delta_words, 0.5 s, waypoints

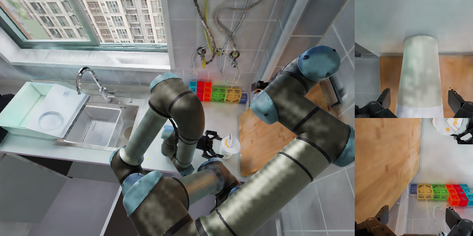R 308 563 454, 7 88 47, -99 1 14, 87. L 171 888 362, 94 29 -18, 19 0 98, 87. Camera 983, -6 85 53, 100 7 0

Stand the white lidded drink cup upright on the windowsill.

R open 1 L right 21 down 6 near 4 tipaway 0 close 4
